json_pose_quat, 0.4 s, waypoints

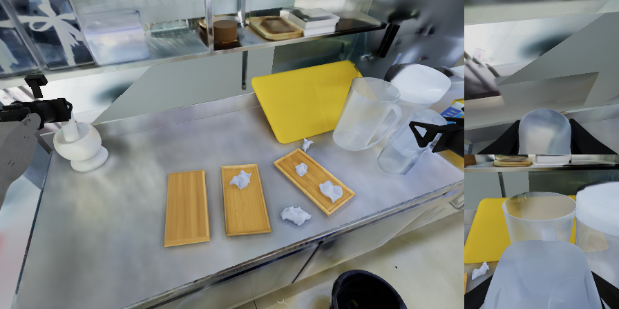R 648 -525 258, 97 19 -16, 19 -98 0, 74. L 825 583 232, 89 9 -44, 9 -100 -1, 41. Base. Head -4 47. Camera 164 54 683, 68 -3 -74, -5 -100 0
{"right": {"position": [0.648, -0.525, 0.258], "rotation": [0.064, -0.759, -0.073, -0.644], "gripper": 0.074}, "left": {"position": [0.825, 0.583, 0.232], "rotation": [0.030, -0.848, -0.036, -0.528], "gripper": 0.041}, "base": [0.000, 0.000, 0.000], "head": [-0.066, 0.820]}

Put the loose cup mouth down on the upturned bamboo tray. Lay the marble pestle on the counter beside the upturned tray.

{"right": {"position": [0.624, -0.470, 0.246], "rotation": [0.071, -0.762, -0.081, -0.639], "gripper": 0.055}, "left": {"position": [0.793, 0.550, 0.250], "rotation": [0.027, -0.877, -0.037, -0.478], "gripper": 0.000}, "base": [0.000, 0.000, -0.001]}
